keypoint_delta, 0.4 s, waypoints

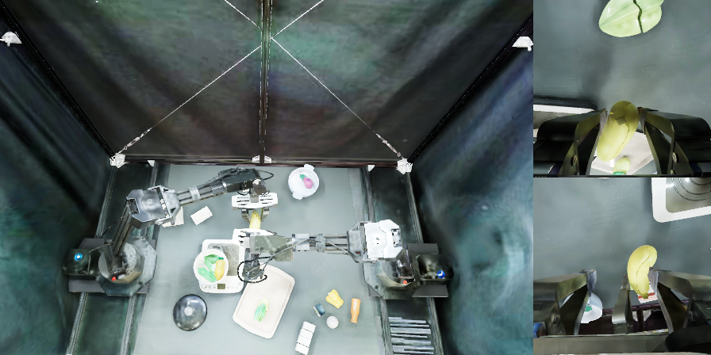R 5 1058 296, 5 94 33, -98 -2 20, 53. L -11 1116 369, 3 96 -26, 100 -1 9, 34. Camera 1217, 2 90 43, 100 -3 0

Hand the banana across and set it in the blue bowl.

R501519503499498502508500500 L514505498468500497536499501
